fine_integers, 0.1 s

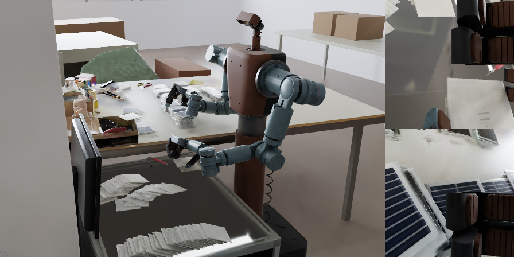R 280 -425 156, 56 -2 -83, 47 83 29, 145, tips -79 -43 124, -125 -204 91, -100 -217 86, -14 -81 62, 5 -92 52. L 394 85 39, 30 13 -95, 41 -91 1, 88, tips -69 64 112, -97 170 112, -71 179 110, -12 82 61, 8 92 53. Camera 942 1738 838, -32 -88 -34, -94 34 0
27979,-42527,15612,7522,24485,1978,14453,-7877,-4269,12362,-12537,-20363,9143,-10034,-21676,8630,-1406,-8145,6171,543,-9166,5240,39420,8523,3854,-29714,-6443,-4965,8811,-6884,6447,11244,-9655,17003,11247,-7078,17863,11048,-1213,8249,6078,823,9163,5275

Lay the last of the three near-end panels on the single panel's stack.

27979,-42527,15612,7519,24475,1978,14402,-7877,-4269,12362,-12538,-20365,9142,-10057,-21711,8589,-1406,-8145,6171,545,-9177,5274,39149,8396,3757,-29742,-6486,-4929,7109,-6894,6445,11248,-9678,17050,11233,-7088,17883,11042,-1214,8256,6094,823,9167,5286
